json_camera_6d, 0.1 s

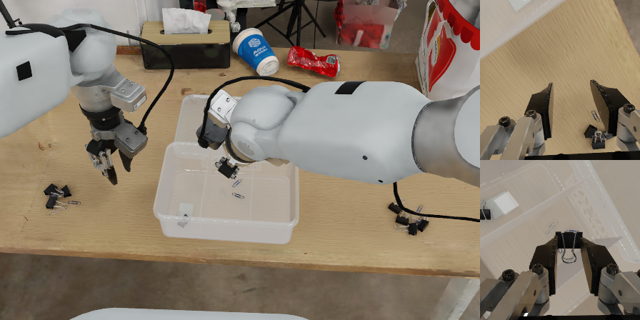R -19 11 969, -17 22 96, 58 -76 28, 24. L -229 27 968, -1 66 75, -53 64 -56, 34. Camera 865, 1 -66 -75
{"right": {"position": [-0.019, 0.011, 0.969], "rotation": [-0.796, -0.606, 0.000, 0.582, -0.765, 0.276], "gripper": 0.024}, "left": {"position": [-0.229, 0.027, 0.968], "rotation": [0.850, 0.404, -0.338, -0.527, 0.636, -0.564], "gripper": 0.034}}

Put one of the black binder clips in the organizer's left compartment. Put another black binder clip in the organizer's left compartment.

{"right": {"position": [-0.058, 0.014, 0.970], "rotation": [-0.770, -0.637, -0.028, 0.611, -0.750, 0.254], "gripper": 0.000}, "left": {"position": [-0.261, 0.024, 0.980], "rotation": [0.859, 0.395, -0.326, -0.512, 0.645, -0.567], "gripper": 0.034}}
